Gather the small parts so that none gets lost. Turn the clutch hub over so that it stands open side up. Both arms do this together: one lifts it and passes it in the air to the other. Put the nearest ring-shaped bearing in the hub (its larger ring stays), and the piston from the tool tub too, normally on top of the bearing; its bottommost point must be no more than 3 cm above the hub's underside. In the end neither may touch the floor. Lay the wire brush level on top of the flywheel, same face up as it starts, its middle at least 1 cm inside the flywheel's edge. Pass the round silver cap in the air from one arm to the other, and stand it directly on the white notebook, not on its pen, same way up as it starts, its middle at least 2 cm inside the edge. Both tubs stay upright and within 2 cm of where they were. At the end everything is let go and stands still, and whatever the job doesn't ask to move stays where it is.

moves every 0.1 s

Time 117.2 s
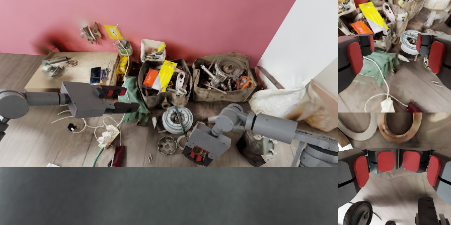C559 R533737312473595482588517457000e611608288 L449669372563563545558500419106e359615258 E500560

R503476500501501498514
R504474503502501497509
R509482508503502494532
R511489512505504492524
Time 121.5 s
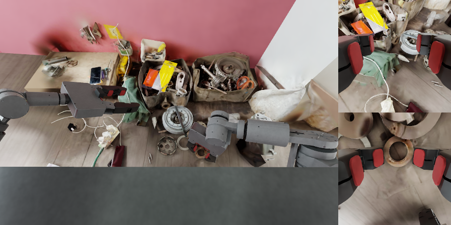C559 R546735321500600501584500445045e605607290 L449669372563563545558500419106e359615258 E500560

R491490490
R490485491
R487472498500504501490
R485462505500508501490
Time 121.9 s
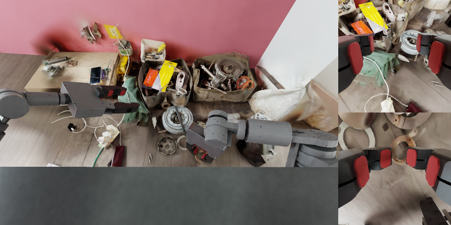C559 R542727318500600501582500442010e604606291 L449669372563563545558500419106e359615258 E500560

R478470510500519503486
R473484512499529504500
R471492511499534504500
R500500500500500500500
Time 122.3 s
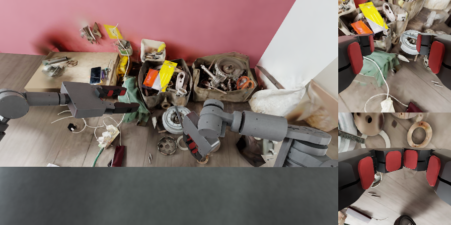C559 R531720323495600501559504419001e599605292 L449669372563563545558500419106e359615258 E500560

R500500500500500500499
R496499503500510501500
R496499502500505501500
hold
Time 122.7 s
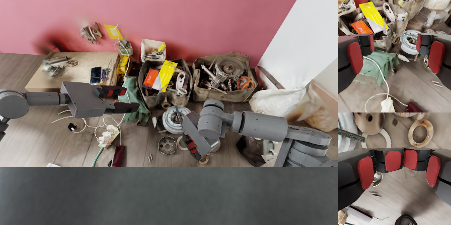C559 R531720323495600501555504416001e599605292 L449669372563563545558500419106e359615258 E500560

hold
hold
hold
R508501496500495499522
R516503492500490498522
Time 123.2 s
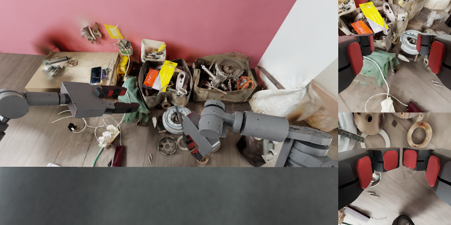C559 R533720322495600501559503419015e601605292 L449669372563563545558500419106e359615258 E500560

R522504491500488498540
R523505490500487499521
R525505490500487498535
R524505491500488498524
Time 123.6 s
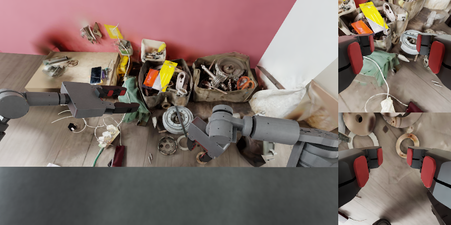C559 R543722318498600500573502432071e608606291 L449669372563563545558500419106e359615258 E500560

R523506491500488498531
R523506491500488498522
R514509494500492499515
R507512497500497500507
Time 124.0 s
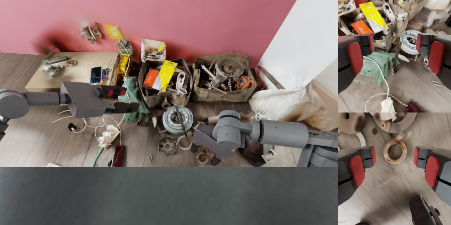C559 R550726315500600500582500443105e614606289 L449669372563563545558500419106e359615258 E500560

R502508499
R501502500
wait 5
R500501500
R500503501
